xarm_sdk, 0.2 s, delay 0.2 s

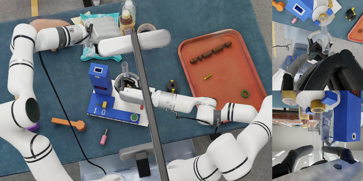R 388 -15 278, 94 8 -32, -9 100 -1, 17, tips 3 98 120, -12 115 149, -14 79 83, -30 81 74, -49 81 77. L 428 22 411, -39 -13 -91, 30 -95 1, 37, tips 5 90 125, 27 124 146, 27 71 84, 38 79 72, 51 86 60. Camera -53 46 1417, 31 -7 -95, -22 -98 0
right.set_servo_cartesian([388.0, -14.6, 277.5, -177.7, 71.1, -172.5])
right.set_gripper_position(139)
right.move_thumb(2.6, 97.8, 120.0)
right.move_index(-12.5, 114.8, 148.6)
right.move_middle(-14.4, 78.7, 82.9)
right.move_ring(-30.3, 81.0, 74.0)
right.move_little(-49.2, 80.7, 76.8)
left.set_servo_cartesian([428.0, 21.8, 411.5, 179.6, 24.5, 17.5])
left.set_gripper_position(312)
left.move_thumb(5.2, 90.0, 125.4)
left.move_index(26.6, 124.0, 146.1)
left.move_middle(27.3, 71.1, 84.1)
left.move_ring(37.9, 79.3, 71.8)
left.move_little(51.2, 85.8, 59.5)

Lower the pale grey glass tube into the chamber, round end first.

right.set_servo_cartesian([388.0, -14.7, 277.5, -177.7, 71.1, -172.5])
right.set_gripper_position(0)
right.move_thumb(2.6, 97.7, 120.1)
right.move_index(-12.5, 114.6, 148.5)
left.set_servo_cartesian([410.0, -3.0, 373.4, 179.8, 24.9, 17.6])
left.set_gripper_position(366)
left.move_thumb(5.0, 90.6, 124.6)
left.move_index(26.6, 123.9, 146.1)
